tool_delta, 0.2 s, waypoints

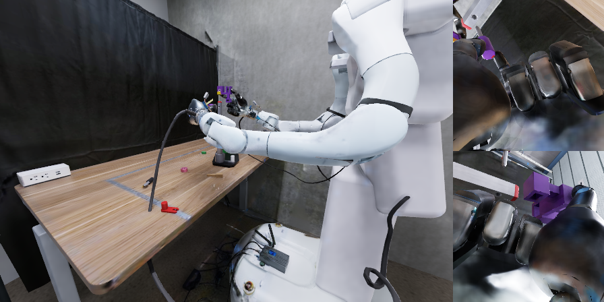R -2 -66 840, -54 -45 -71, 82 -8 -57, 66, tips -31 -124 247, -30 -206 247, -5 -143 145, 21 -138 143, 37 -147 131. L -71 -6 747, 38 0 92, -92 0 38, 12, tips -39 155 227, -40 180 226, -20 155 132, 0 156 130, 15 166 116. Camera 294, 0 26 97, 100 0 0

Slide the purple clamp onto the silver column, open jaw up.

R511502502500497501456t500500500i500500500m500500500r500500500l500500500 L500500500500500500488t500500500i500500500r500500500
